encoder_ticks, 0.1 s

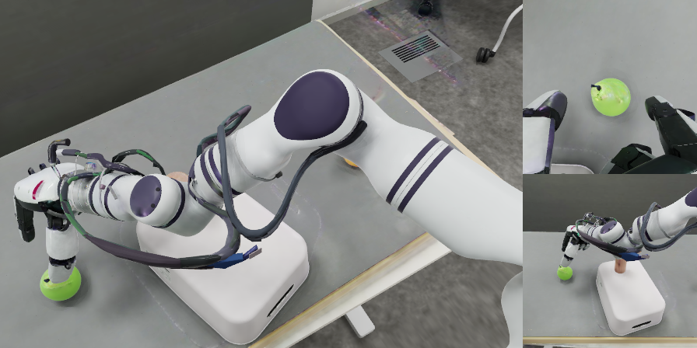R joints -88 83 -39 63 19 -32 135, 294 534 124, -31 35 -88, 83 56 -7, 78, tips 34 16 152, 32 121 160, 2 70 89, -17 70 84, -36 71 81. Camera -46 260 753, 54 -11 -84, -22 -98 -1
1048,2994,1607,2769,2259,1679,3584,78,34,16,152,32,121,160,2,70,89,-17,70,84,-36,71,81

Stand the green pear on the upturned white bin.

1044,2996,1608,2767,2256,1679,3585,83,34,16,152,32,121,160,2,70,89,-17,70,84,-36,71,81
